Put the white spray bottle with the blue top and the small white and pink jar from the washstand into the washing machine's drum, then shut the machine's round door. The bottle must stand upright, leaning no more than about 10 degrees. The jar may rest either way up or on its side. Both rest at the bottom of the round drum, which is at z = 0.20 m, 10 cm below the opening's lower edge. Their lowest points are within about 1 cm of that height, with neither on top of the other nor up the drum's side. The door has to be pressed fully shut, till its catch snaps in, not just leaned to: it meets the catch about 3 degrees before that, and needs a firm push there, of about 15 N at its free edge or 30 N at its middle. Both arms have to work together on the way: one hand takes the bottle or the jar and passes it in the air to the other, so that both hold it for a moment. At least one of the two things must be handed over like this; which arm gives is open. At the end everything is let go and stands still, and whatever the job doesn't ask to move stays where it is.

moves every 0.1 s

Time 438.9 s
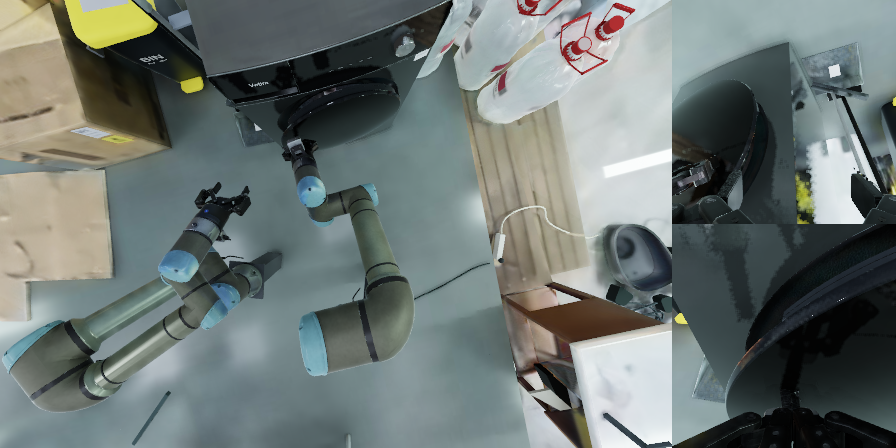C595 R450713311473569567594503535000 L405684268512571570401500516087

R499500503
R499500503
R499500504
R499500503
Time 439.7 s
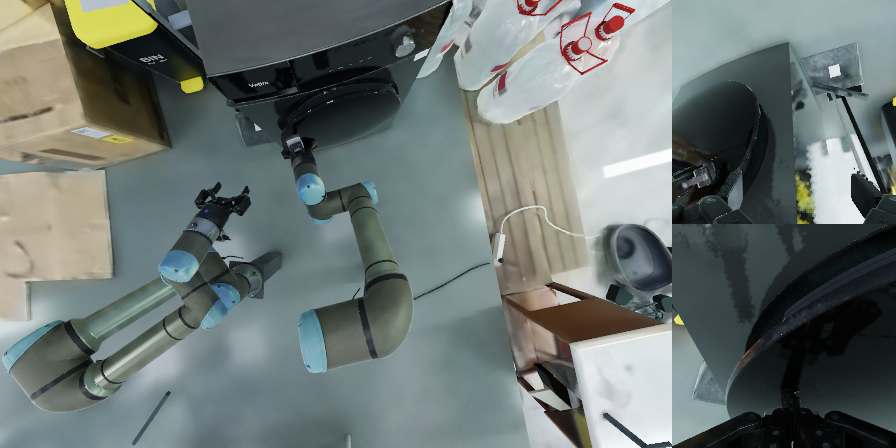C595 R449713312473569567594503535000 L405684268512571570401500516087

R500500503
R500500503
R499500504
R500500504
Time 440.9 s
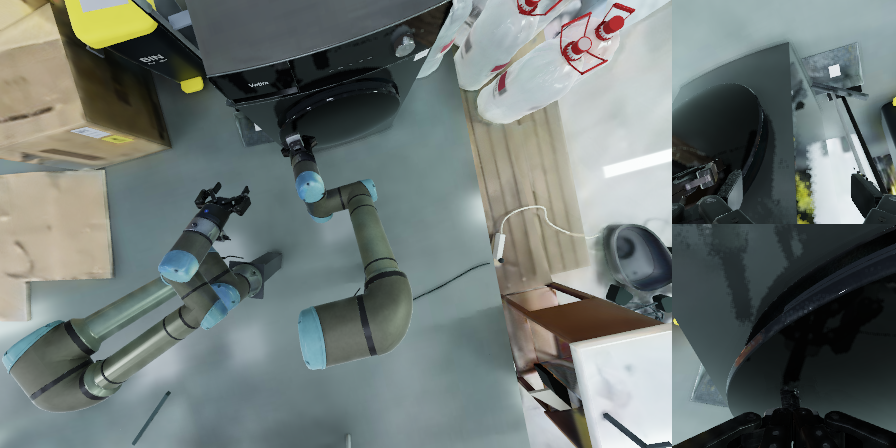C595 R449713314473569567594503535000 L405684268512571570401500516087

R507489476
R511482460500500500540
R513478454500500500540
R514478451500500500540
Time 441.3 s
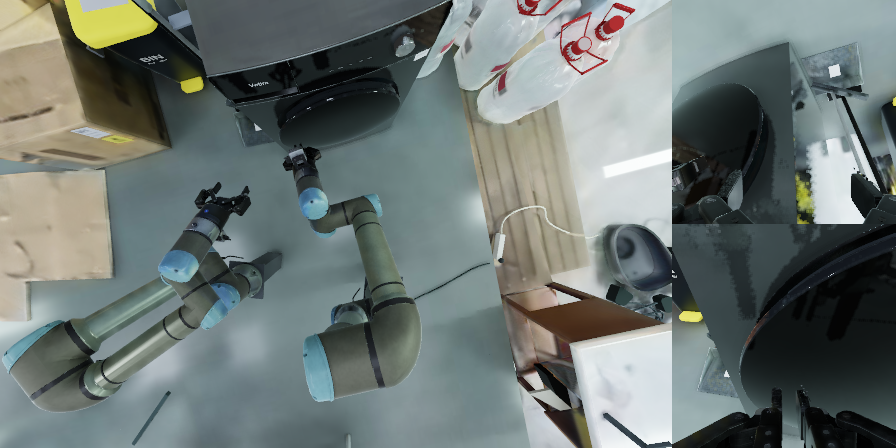C595 R453707300473569567594503535019 L405684268512571570401500516087

R514478452500500500540
R511482461500500500540
R509485467500500500540
R505492483500500500538
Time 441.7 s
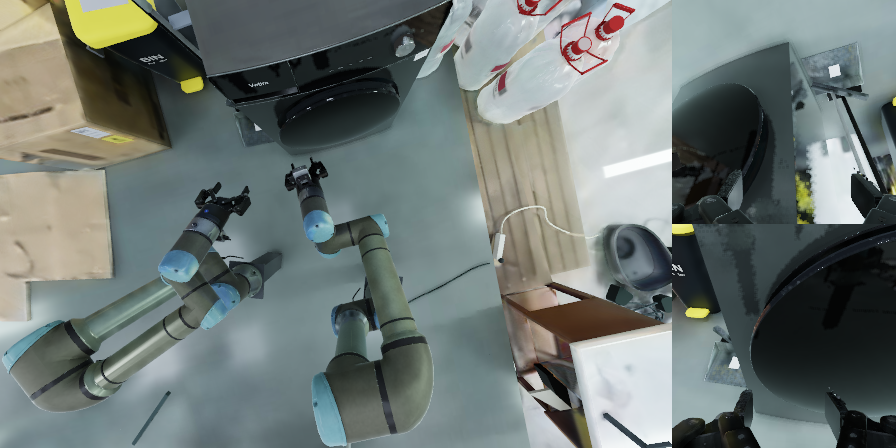C595 R457701287473569567594503535067 L405684268512571570401500516087

R503496492500500500526
R500500500500500500514
R500499500
hold
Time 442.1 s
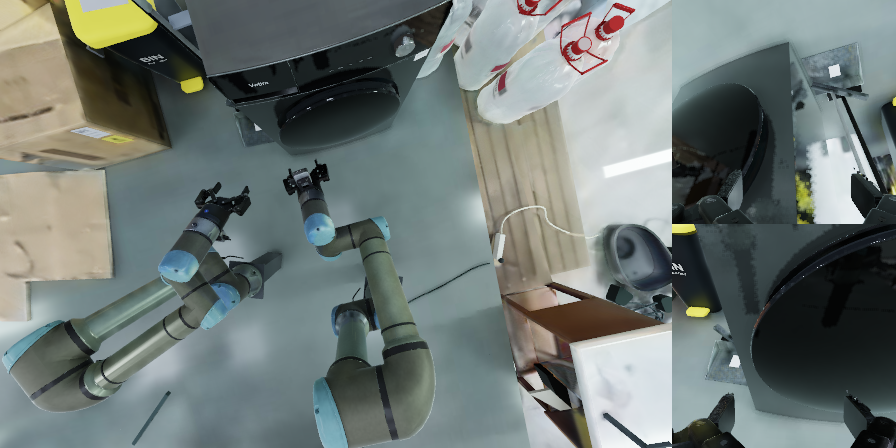C595 R457701286473569567594503535087 L405684268512571570401500516087

hold
hold
hold
hold
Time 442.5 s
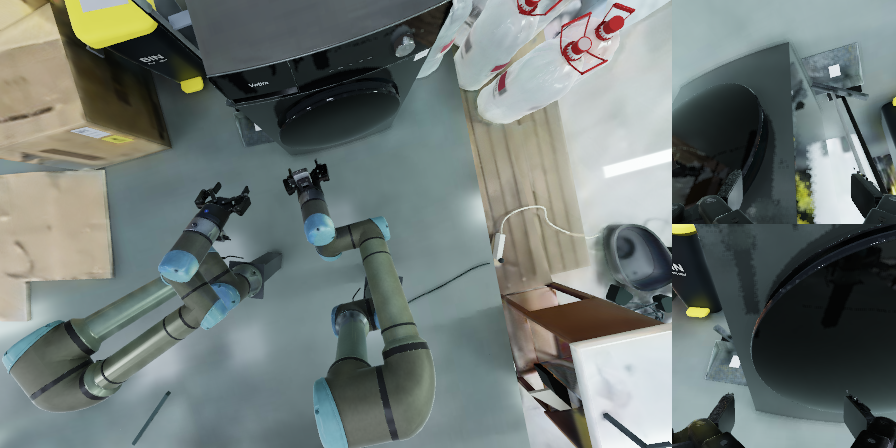C595 R457700286473569567594503535087 L405684268512571570401500516087

hold
hold
hold
hold
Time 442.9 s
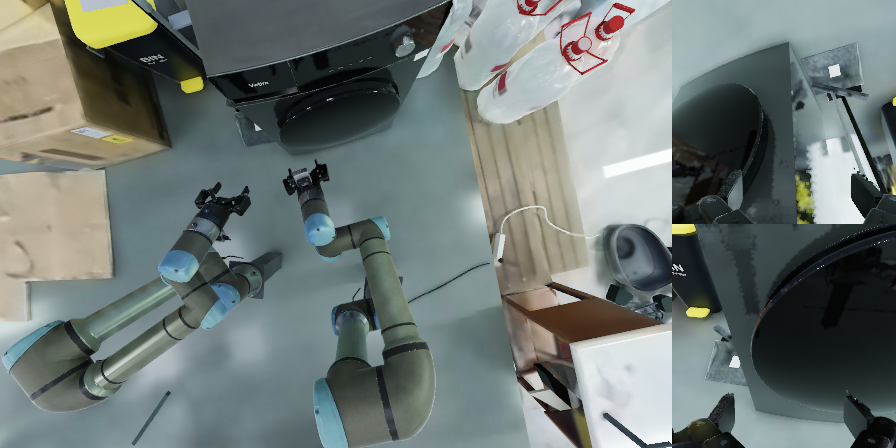C595 R457700286473569567594503535087 L405684268512571570401500516087

hold
hold
hold
hold
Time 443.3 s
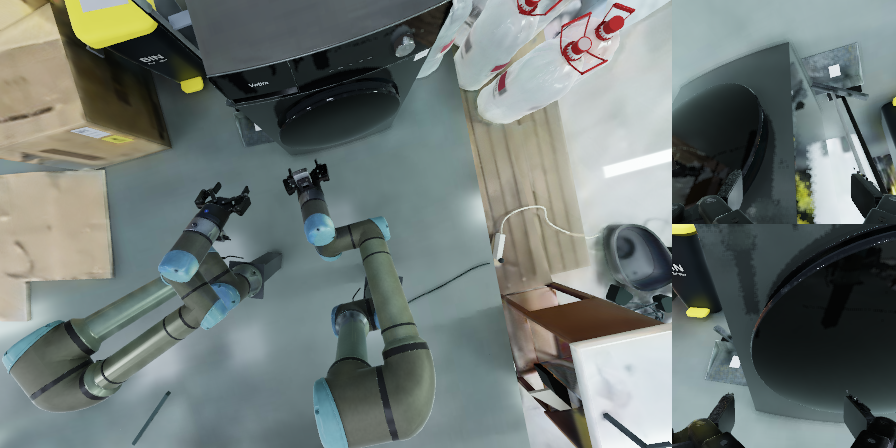C595 R457700286473569567594503535087 L405684268512571570401500516087

done
